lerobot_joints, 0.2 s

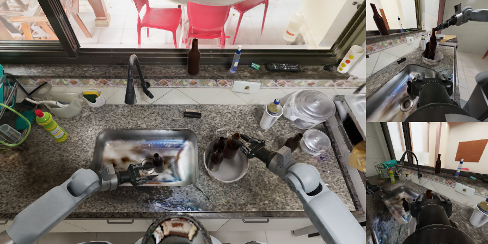R joints -147 13 112 130 83 -25 -14, 450 -241 305, 74 56 -38, 60 -80 1, 27. L joints 139 -6 -83 -131 -62 15 28, 350 103 173, 34 -80 -49, -92 -39 0, 40. Camera 0 -4 1151, 52 -2 -85, -1 -100 1
{"right_j1.pos": -146.8, "right_j2.pos": 13.3, "right_j3.pos": 112.5, "right_j4.pos": 129.6, "right_j5.pos": 82.9, "right_j6.pos": -24.7, "right_j7.pos": -14.0, "right_grip.pos": 27, "left_j1.pos": 139.1, "left_j2.pos": -6.1, "left_j3.pos": -82.6, "left_j4.pos": -130.6, "left_j5.pos": -62.2, "left_j6.pos": 14.7, "left_j7.pos": 28.0, "left_grip.pos": 40}

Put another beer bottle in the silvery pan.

{"right_j1.pos": -149.2, "right_j2.pos": 13.3, "right_j3.pos": 109.0, "right_j4.pos": 129.5, "right_j5.pos": 80.0, "right_j6.pos": -20.7, "right_j7.pos": -13.5, "right_grip.pos": 0, "left_j1.pos": 139.1, "left_j2.pos": -6.1, "left_j3.pos": -82.6, "left_j4.pos": -130.6, "left_j5.pos": -62.2, "left_j6.pos": 14.7, "left_j7.pos": 28.0, "left_grip.pos": 40}
